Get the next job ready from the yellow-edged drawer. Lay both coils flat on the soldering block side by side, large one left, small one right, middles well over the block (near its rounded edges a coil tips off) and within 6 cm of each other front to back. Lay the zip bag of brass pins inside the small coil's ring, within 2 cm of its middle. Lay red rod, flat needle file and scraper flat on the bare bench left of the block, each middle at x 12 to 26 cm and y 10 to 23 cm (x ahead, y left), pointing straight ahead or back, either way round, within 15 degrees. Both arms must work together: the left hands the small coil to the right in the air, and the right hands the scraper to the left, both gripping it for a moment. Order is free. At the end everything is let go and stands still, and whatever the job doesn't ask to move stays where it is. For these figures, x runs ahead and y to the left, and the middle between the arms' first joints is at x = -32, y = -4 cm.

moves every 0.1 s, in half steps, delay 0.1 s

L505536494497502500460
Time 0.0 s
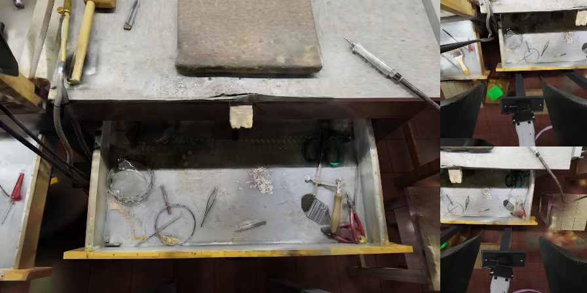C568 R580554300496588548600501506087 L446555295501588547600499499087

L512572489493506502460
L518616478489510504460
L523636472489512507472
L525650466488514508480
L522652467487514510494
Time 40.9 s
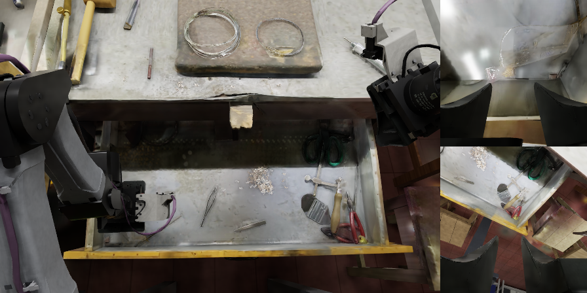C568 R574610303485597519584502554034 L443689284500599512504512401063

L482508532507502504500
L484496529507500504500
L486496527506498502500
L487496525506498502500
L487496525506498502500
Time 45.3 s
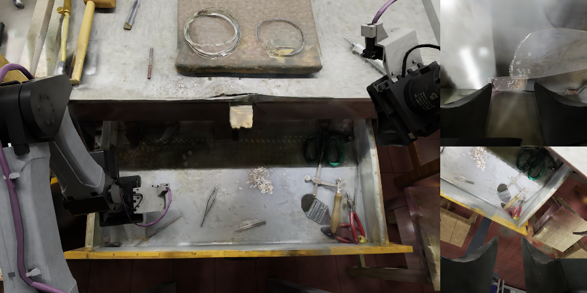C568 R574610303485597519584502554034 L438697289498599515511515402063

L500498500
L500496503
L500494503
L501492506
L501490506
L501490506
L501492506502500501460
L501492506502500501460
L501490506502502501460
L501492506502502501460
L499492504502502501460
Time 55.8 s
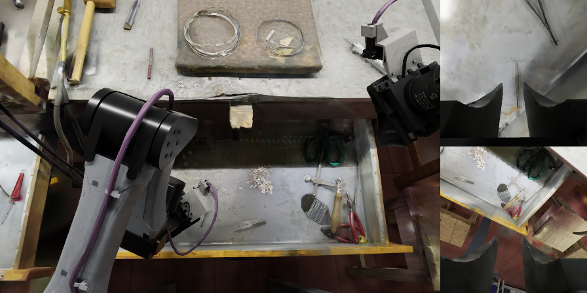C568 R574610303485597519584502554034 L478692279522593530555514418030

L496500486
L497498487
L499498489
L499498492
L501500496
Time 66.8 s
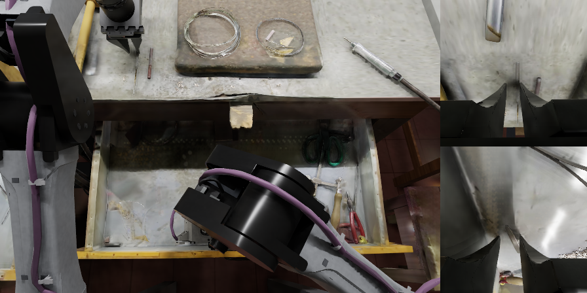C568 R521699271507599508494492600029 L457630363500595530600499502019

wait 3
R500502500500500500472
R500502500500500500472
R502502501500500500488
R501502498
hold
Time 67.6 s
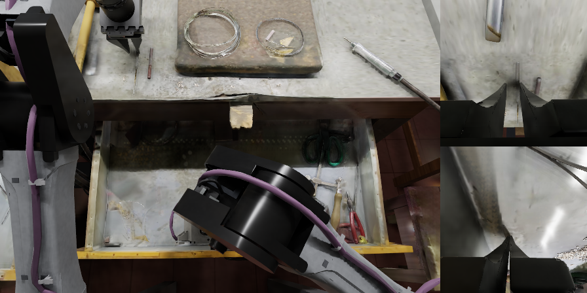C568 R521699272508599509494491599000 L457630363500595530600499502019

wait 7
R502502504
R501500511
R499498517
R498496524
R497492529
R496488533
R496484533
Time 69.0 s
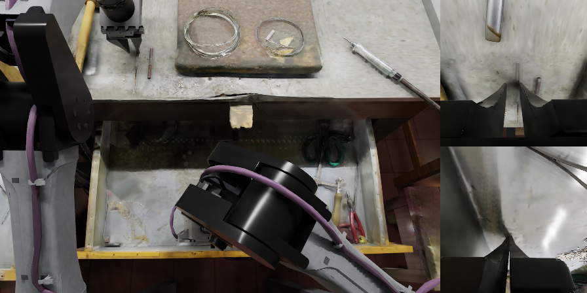C568 R521699272508599507495493600000 L457630363500595530600499502019

R492482535
R491480536
R486480535
R485480531
R483480527505496504500
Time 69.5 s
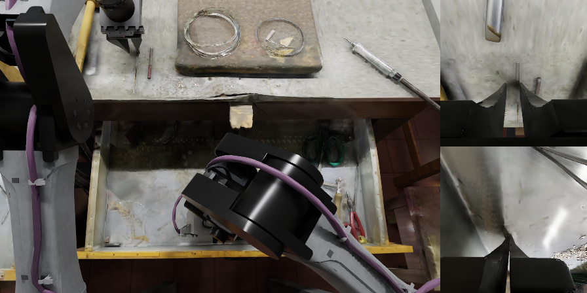C568 R523698274509599506495494600000 L457630363500595530600499502019

R482480524505496504500
R482480524505498504500
R500500500500500500500
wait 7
R498498509
R496498515
R493498521
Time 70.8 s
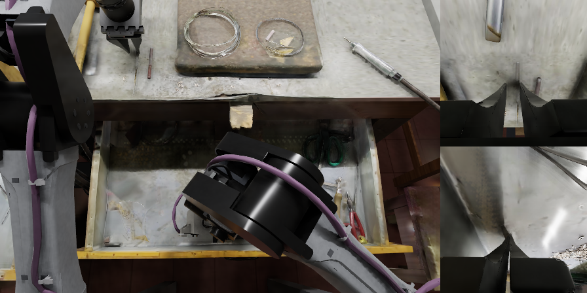C568 R523698275509599506495494600000 L457630363500595530600499502019

R494496523
R495496522
R496498520
R499500517
R499504514
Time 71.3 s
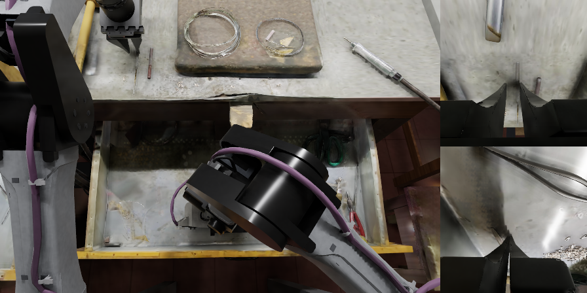C568 R521698279507599507496493600000 L457630363500595530600499502019

R504504508
R507508501
R511510496
R511510496
R500500500500500500500
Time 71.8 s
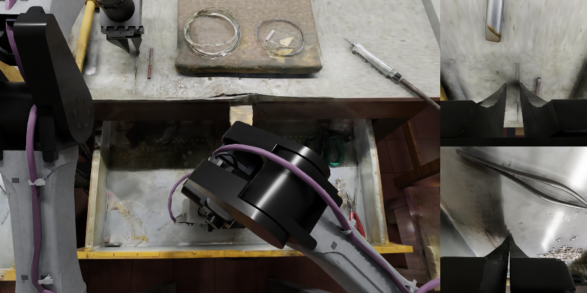C568 R519698281506599508496492600000 L457630363500595530600499502019

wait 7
R504484493503496500528
R506466487506490499528
R515466476507488501520
R510470472510484503500
R507480469513484503500
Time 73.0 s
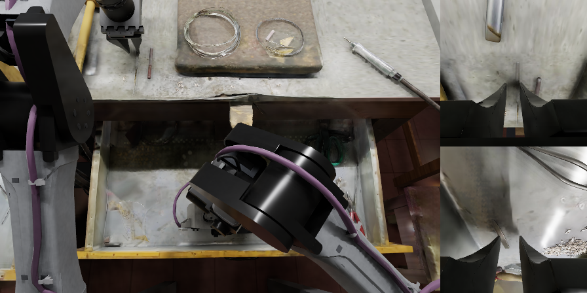C568 R523696278507599509493492599028 L457630363500595530600499502019

R515486466510484500500
R509486479508490499500
R501486493506494499500
R491484505506496502500
R488486505506496502500
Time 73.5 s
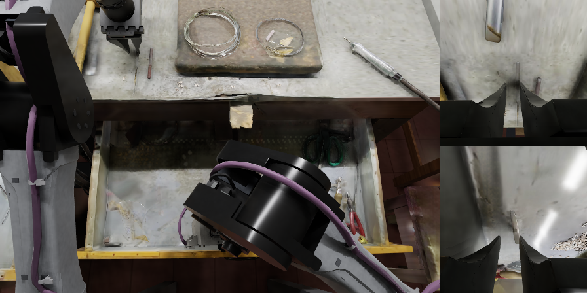C568 R526695272506599512487489599028 L457630363500595530600499502019

R488486505506496502500
R488486505506496502500
R491488505
R495492503
hold
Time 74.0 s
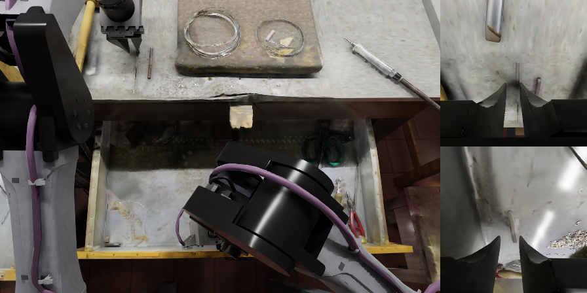C568 R525694273505599514486487598028 L457630363500595530600499502019

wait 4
R499508502
R495516503500496500500
R496522505
R497528503
R503528500
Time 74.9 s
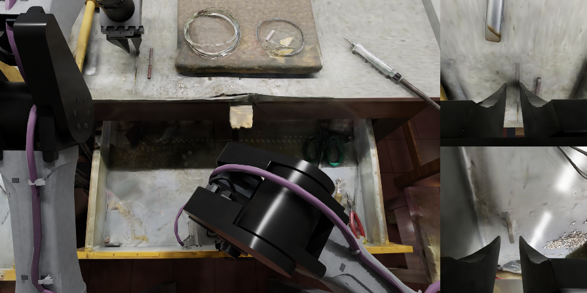C568 R523694274503599516485485598028 L457630363500595530600499502019

R509526495
R512522495497500495500
R509522495
R509522495
R512522495
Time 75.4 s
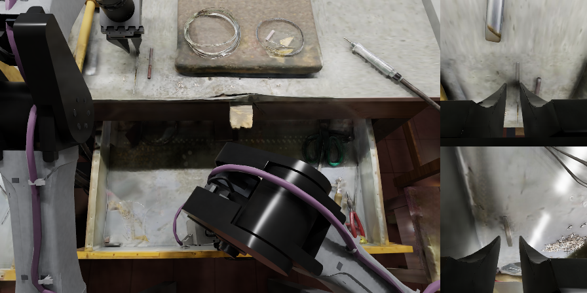C568 R522695274503599516484485597028 L457630363500595530600499502019

R512516495
R507508498
hold
hold
R504502498
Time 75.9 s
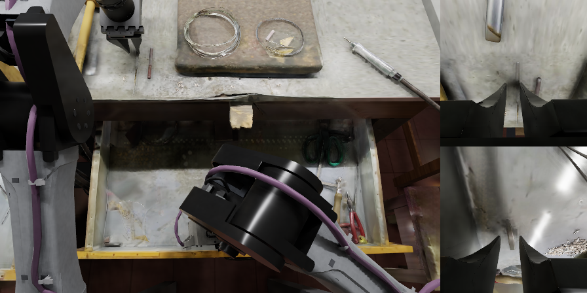C568 R523697274504599515484486598028 L457630363500595530600499502019

hold
R503504500
R502506501
R502508501
R502510501
R501510498
R501510498
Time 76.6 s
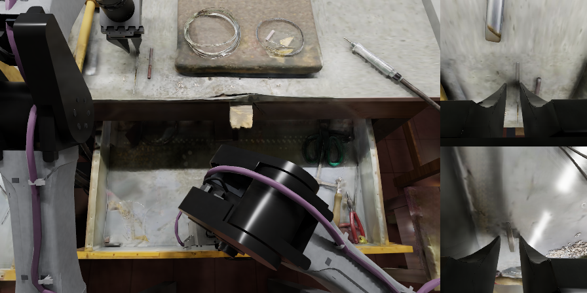C568 R523698274505599515483486598028 L457630363500595530600499502019

R503512500
R500500500
hold
R500498500
hold
R500498500500500500473
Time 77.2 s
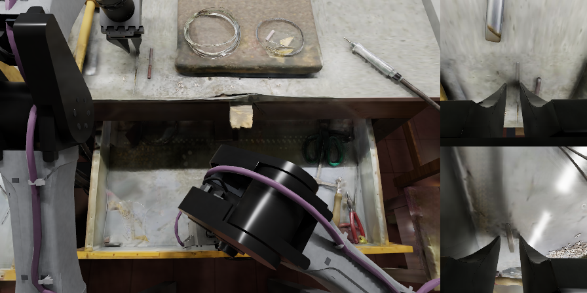C568 R523698274505599515483486598028 L457630363500595530600499502019

R500498500500500500473
R499498502500500500488
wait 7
R501498508500504503500
R504496514500506503500
R510494519500508503500
R514492524500510503500
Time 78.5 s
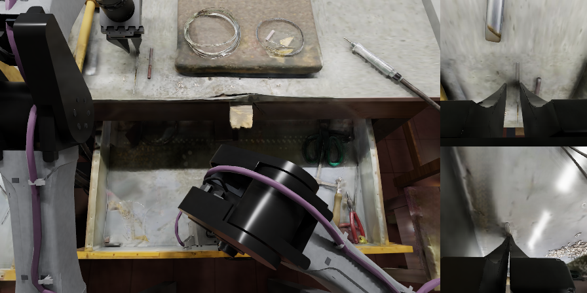C568 R524698274506599515483486598000 L457630363500595530600499502019

R514488527500512503500
R511488527499512504500
R510490526501510506500
R505492525501508506500
R501490521501506506500
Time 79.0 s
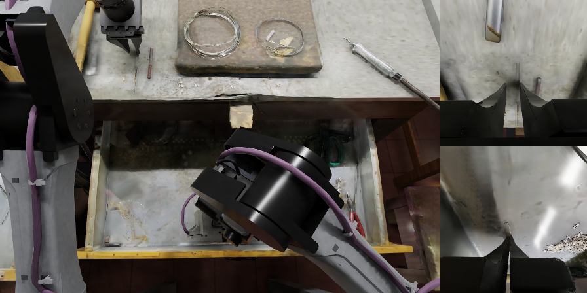C568 R527698278507599515490486599000 L457630363500595530600499502019

R499490523501506506500
R501490524501508506500
R498488524501508506500
R493488521502506507500
R489490517502502507500
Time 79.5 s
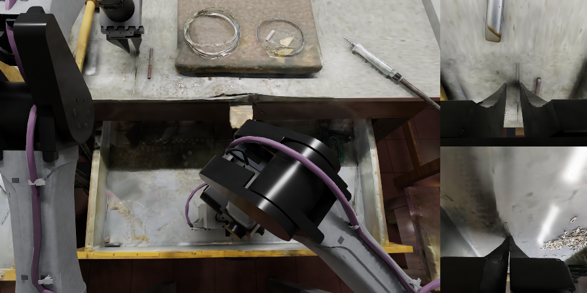C568 R530697280508599514494486599000 L457630363500595530600499502019

R486490514502502507500
R486492514502502507500
R500500500500500500500
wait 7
R498484496502494501534
R496470489502486501534
R498470490502488501523
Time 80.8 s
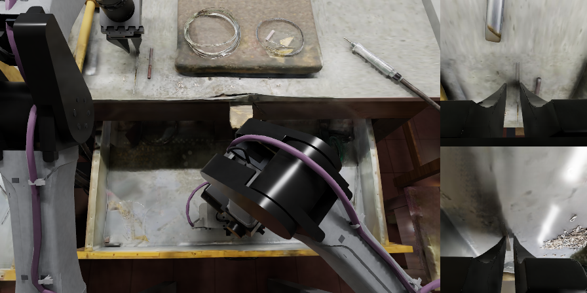C568 R531697280509599514493487599022 L457630363500595530600499502019

R491474498503492503500
R485482503503494505500
R487486500502496504500
R488486498
R488486498
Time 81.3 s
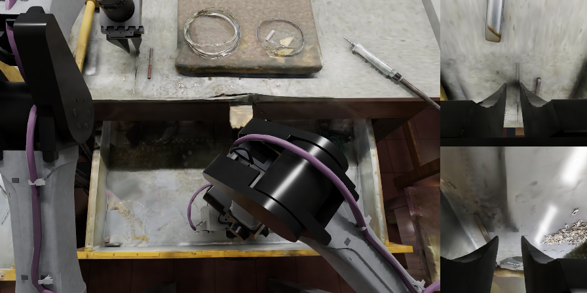C568 R531695279508599514490487599034 L457630363500595530600499502019

R490490500
R494494501
R498498499
hold
hold
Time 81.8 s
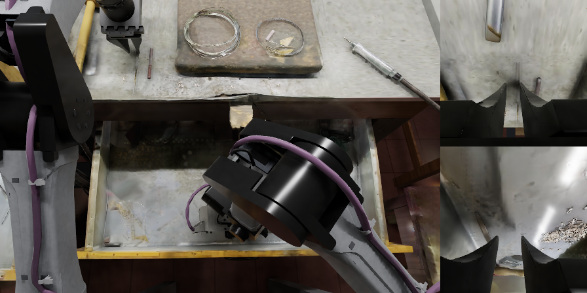C568 R530694279507599515489486598034 L457630363500595530600499502019

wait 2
R501500498500516503500
R504500495501532506500
R506500492501554508500
R510500490500570513500
R512500489501580514500
R517500488500586516500
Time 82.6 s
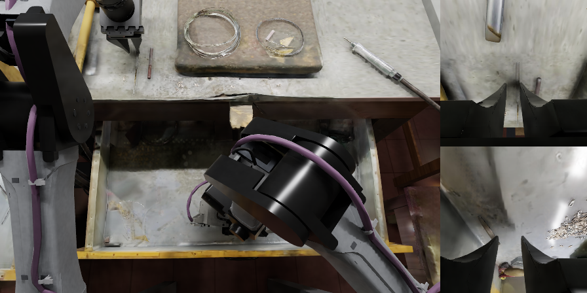C568 R530693278506599514511486598034 L457630363500595530600499502019

R516502490500588516500
R515502489500590516500
R512502489500590516500
R509502489500590516500
R510506488499588514500
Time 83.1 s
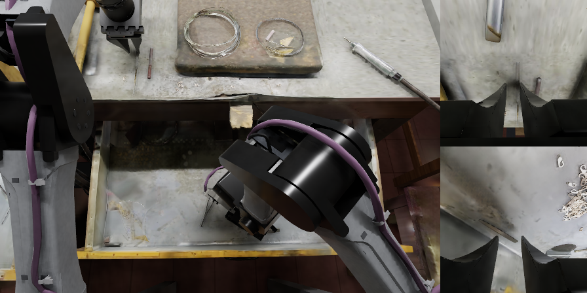C568 R533693276503599512558488581034 L457630363500595530600499502019

R513508485499588514500
R514512480499584514500
R519516474498580512500
R521520471497574510500
R524524468496570507500
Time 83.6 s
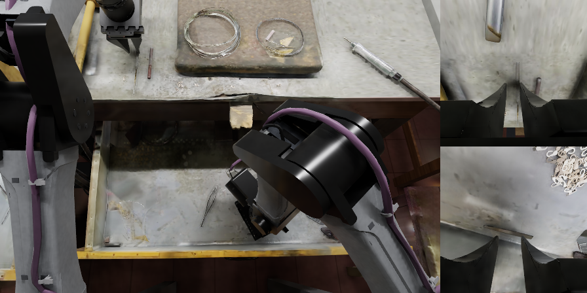C568 R534694275498599514589495545034 L457630363500595530600499502019

R527526468495558503500
R531526466490548500500
R528522472491532498500
R525520479493522496500
R524518481494514495500
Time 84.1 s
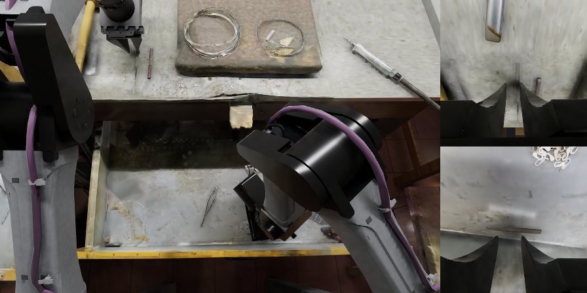C568 R534695272496599515598501520034 L457630363500595530600499502019

R525518482494512495500
R524516483495510493500
R525518482494508492500
R521514487495508493500
R514508496498506496500
